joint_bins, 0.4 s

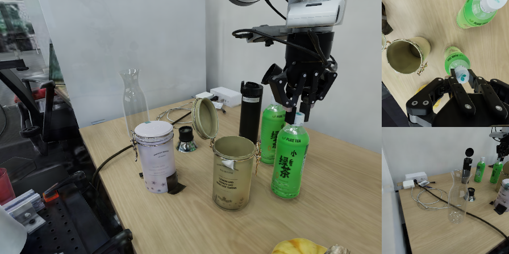R joints 7 23 -33 -111 13 130 84, 562 -250 203, -2 -2 -100, 88 -47 0, 30. Camera 126 -414 394, 58 68 -44, 74 -67 -5

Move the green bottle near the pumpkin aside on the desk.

127 128 129 128 126 128 130 173
